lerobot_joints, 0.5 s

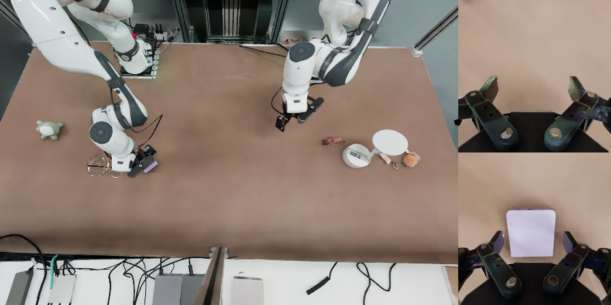R joints 5 32 8 -113 -10 146 -22, 597 -378 35, 1 -1 -100, 68 -73 2, 85. L joints -21 1 -12 -137 19 140 -93, 446 283 169, 17 17 -97, 69 -72 -1, 85. Camera 838 24 933, -32 0 -95, -2 100 1
{"right_j1.pos": 5.2, "right_j2.pos": 31.8, "right_j3.pos": 8.5, "right_j4.pos": -112.5, "right_j5.pos": -10.2, "right_j6.pos": 145.7, "right_j7.pos": -21.5, "right_grip.pos": 100, "left_j1.pos": -20.7, "left_j2.pos": 0.9, "left_j3.pos": -12.0, "left_j4.pos": -137.0, "left_j5.pos": 19.4, "left_j6.pos": 139.6, "left_j7.pos": -92.5, "left_grip.pos": 100}

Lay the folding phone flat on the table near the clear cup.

{"right_j1.pos": 4.1, "right_j2.pos": 14.2, "right_j3.pos": 12.1, "right_j4.pos": -117.3, "right_j5.pos": -4.6, "right_j6.pos": 132.2, "right_j7.pos": -23.4, "right_grip.pos": 100, "left_j1.pos": -20.7, "left_j2.pos": 0.9, "left_j3.pos": -12.0, "left_j4.pos": -137.0, "left_j5.pos": 19.4, "left_j6.pos": 139.6, "left_j7.pos": -92.5, "left_grip.pos": 100}
